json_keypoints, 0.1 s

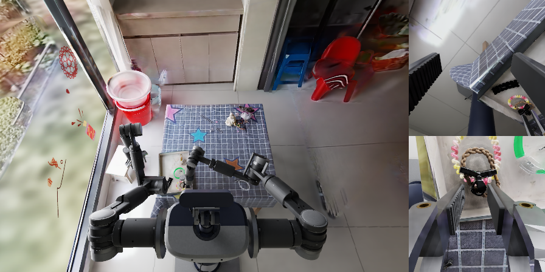R 370 122 44, 5 14 -99, 100 3 6, 27. L 446 413 159, -9 -1 -100, 66 -75 -5, 74. Camera -157 -2 1401, 55 1 -84, 0 -100 -1
{"right": {"points": [363.5, 105.4, 162.5, 346.5, 121.5, 42.5, 393.3, 122.9, 45.2]}, "left": {"points": [456.4, 414.1, 278.2, 477.0, 377.2, 156.4, 415.2, 447.9, 160.8]}}

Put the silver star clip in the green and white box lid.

{"right": {"points": [363.3, 104.8, 169.7, 345.4, 121.0, 49.6, 394.1, 122.4, 52.4]}, "left": {"points": [456.3, 414.1, 278.2, 476.7, 377.4, 156.5, 415.4, 447.7, 160.8]}}
